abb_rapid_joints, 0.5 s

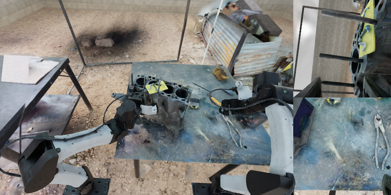R joints -12 76 98 -84 -6 -12, 273 -352 306, 48 1 -88, 2 -100 0, 98. L joints -46 78 48 28 -29 79, 356 61 297, 96 -29 -3, -8 -16 -98, 47. Camera -128 39 793, 69 0 -73, 4 -100 3
T_ROB_R: MoveAbsJ [-12.3,76.4,98.0,-83.8,-6.2,-12.0], vmax, fine, tool0;
T_ROB_R: g_MoveTo 98.2;
T_ROB_L: MoveAbsJ [-46.2,77.6,47.6,28.3,-29.2,79.1], vmax, fine, tool0;
T_ROB_L: g_MoveTo 47.3;

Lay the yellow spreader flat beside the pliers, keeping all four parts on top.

T_ROB_L: MoveAbsJ [-45.0,82.4,48.0,34.3,-21.8,90.5], vmax, fine, tool0;
